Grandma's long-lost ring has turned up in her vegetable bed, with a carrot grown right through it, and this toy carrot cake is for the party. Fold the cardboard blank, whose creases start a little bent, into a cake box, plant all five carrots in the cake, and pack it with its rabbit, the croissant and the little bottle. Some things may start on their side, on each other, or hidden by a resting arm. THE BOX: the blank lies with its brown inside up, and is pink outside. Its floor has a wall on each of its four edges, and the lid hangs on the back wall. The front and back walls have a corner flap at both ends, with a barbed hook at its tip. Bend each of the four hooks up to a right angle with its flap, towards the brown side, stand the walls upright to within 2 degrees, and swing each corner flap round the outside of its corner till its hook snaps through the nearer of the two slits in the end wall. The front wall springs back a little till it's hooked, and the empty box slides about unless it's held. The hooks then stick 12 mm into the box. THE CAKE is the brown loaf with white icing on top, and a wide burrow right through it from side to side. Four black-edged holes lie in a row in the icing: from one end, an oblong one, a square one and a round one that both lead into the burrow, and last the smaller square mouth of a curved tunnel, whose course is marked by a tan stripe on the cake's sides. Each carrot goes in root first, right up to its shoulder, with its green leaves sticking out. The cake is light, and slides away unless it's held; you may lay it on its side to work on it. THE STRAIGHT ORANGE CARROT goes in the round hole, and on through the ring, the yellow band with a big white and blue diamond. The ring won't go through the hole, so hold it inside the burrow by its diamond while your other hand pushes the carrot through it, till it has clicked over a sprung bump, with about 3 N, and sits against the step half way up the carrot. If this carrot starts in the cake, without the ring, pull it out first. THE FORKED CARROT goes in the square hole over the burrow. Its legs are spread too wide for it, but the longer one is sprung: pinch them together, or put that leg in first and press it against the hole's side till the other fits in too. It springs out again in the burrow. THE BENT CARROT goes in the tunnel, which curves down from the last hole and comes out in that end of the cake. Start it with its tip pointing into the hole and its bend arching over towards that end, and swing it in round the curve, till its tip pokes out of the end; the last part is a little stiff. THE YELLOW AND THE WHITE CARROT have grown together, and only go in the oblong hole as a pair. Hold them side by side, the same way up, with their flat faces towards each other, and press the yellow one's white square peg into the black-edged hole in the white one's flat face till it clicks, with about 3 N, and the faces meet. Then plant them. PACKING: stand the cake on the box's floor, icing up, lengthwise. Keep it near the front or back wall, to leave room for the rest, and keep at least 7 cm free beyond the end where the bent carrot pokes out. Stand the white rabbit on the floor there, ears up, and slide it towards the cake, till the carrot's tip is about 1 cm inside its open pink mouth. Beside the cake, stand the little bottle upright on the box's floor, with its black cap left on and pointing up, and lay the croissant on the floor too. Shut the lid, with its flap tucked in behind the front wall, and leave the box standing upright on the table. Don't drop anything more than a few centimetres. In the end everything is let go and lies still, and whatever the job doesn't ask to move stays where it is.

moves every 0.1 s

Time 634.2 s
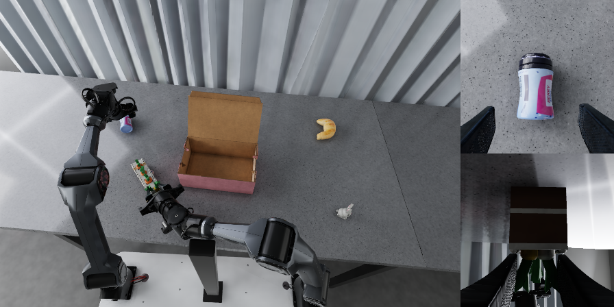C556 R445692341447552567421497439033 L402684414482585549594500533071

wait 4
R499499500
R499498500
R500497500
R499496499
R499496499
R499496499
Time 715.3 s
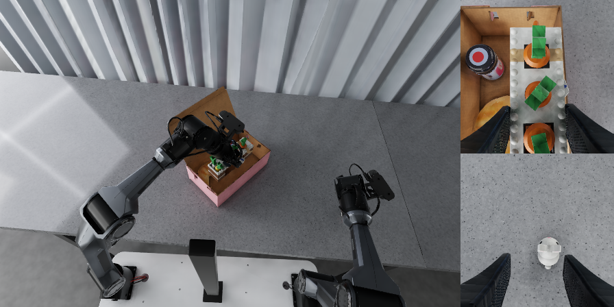C556 R607682330548584524533507406044 L507663358536587534570499428046

R507496494497501496500
R505497496498501498500
R503497497
R503498498
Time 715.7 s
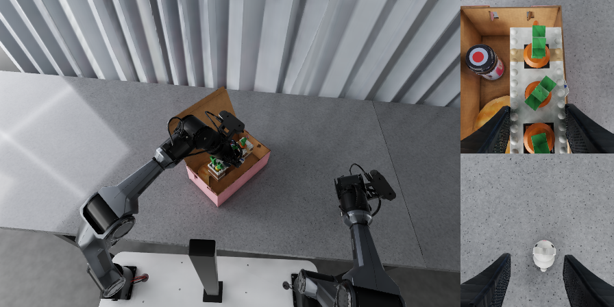C556 R607681329549584523533506406044 L507663358536587534570499428046

R502498498
R502499498
R502499498
R502499497
R502499497
R505500497498501498500 L500504501
R507502497497501498500 L501508502500499501490
R511507498495502498500 L502518503
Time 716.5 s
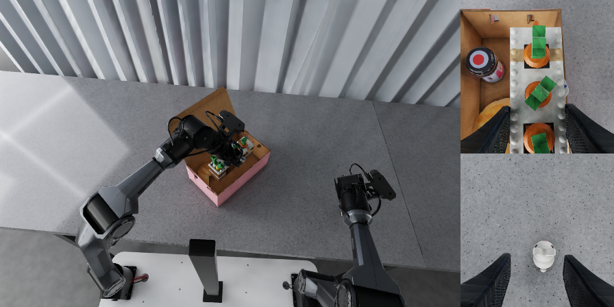C556 R608681329549584522533505406044 L508663359537586535570499428046

R515512498494503497500 L502529503498499502490
R515516499495503498500 L500537503498499503490
R513519499497502498500 L499541503
R509521498498501498500 L499543502
